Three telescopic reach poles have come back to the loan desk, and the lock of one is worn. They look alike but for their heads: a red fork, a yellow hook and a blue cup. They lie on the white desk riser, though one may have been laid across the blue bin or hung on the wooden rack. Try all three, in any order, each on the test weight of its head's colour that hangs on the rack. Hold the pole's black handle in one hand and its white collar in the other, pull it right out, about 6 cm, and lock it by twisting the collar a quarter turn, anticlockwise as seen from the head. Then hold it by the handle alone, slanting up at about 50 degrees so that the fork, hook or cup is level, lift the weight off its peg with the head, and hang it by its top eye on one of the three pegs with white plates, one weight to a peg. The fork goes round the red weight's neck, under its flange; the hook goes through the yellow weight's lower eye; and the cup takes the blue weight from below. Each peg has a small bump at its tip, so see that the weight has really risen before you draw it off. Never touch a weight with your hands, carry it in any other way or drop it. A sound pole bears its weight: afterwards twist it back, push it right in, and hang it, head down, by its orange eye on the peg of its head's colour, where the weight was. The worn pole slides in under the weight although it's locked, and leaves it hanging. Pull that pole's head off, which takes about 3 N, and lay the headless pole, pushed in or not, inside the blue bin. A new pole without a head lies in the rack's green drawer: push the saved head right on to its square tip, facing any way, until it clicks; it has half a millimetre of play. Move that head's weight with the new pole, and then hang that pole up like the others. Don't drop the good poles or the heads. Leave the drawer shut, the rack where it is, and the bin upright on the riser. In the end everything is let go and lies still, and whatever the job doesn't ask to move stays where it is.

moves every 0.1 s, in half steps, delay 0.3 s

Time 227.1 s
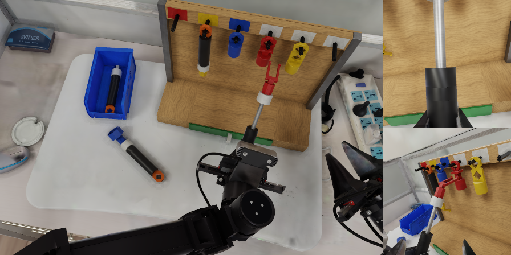C565 R555635304445491583576535555048 L522664318523524594595513473024

R522488516476508530500 L521454512515512542490
R522488516476508530500 L523454512515512542490
R522488516476508530500 L523454512517512539490
R522488516476508530500 L523456513517512539490
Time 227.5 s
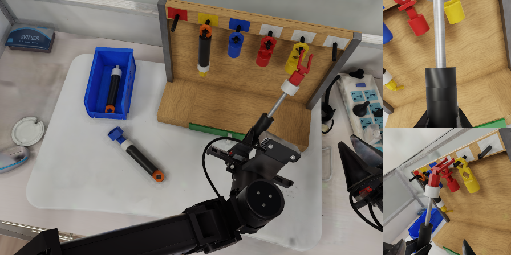C565 R558633307449495586570555545048 L526652320525520595588537469024

R522488516476508530500 L523460513517510539490
R522488516476510530500 L523462512517510539490
R522488516478510529500 L523464512518510539490
R524488515478510529500 L523464512518510539490
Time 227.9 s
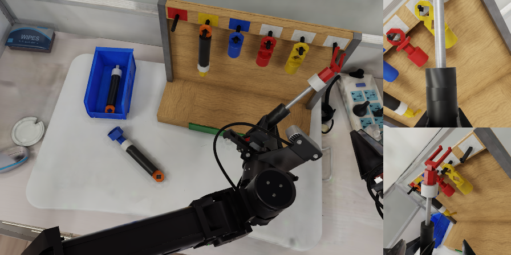C565 R562630310453499588560573532048 L530645323527517595574560468024

R524488515478510531500 L523466513518510537490
R521486514478510531500 L523466512518510537490
R521486514480510531500 L523470512518510537490
R521488514480510531500 L523472512518510537490
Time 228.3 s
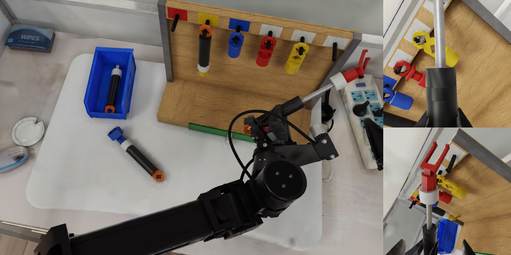C565 R566628313458504591547586518048 L535639326529514595555579471024

R514492509486508519500 L514482507513506524490
R512492508487508517500 L512482508511504522490
R512490508490508519500 L514480507513504522490
R512490510490508519500 L514478507512506520490
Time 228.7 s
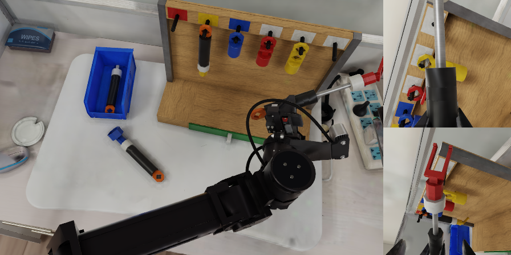C565 R570626316463508592531595504048 L539635328532512594534591477024

R509494506492504512500 L509484504509504512490
R509494504492504512500 L509484504509504512490
R509492506491506516500 L511482504512504518490
R509490506490508519500 L513480505513506522490
